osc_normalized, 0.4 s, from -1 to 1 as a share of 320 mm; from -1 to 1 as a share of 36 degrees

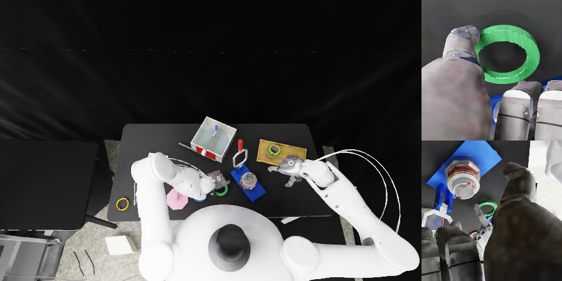R 345 -272 238, 1 0 -100, -74 -67 0, 85, tips -53 -54 197, -49 -152 196, -18 -80 94, 2 -80 88, 23 -81 82. L 348 17 41, 8 7 -99, 67 -75 1, 76, tips -50 60 197, -51 151 197, -17 77 97, 3 78 91, 24 78 85. Camera 8 50 1295, 45 1 -90, 0 -100 -1

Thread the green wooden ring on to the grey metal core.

[0.000, 0.000, 0.000, 0.000, 0.000, 0.000, -0.83, 0.000, 0.000, 0.000, 0.000, 0.000, 0.000, 0.000, 0.000, 0.000, 0.000, 0.000, 0.000, 0.000, 0.000, 0.000, 0.082, -0.335, 0.337, 0.055, -0.271, -0.090, -0.50, 0.000, 0.000, 0.000, 0.000, 0.000, 0.000, 0.000, 0.000, 0.000, 0.000, 0.000, 0.000, 0.000, 0.000, 0.000]
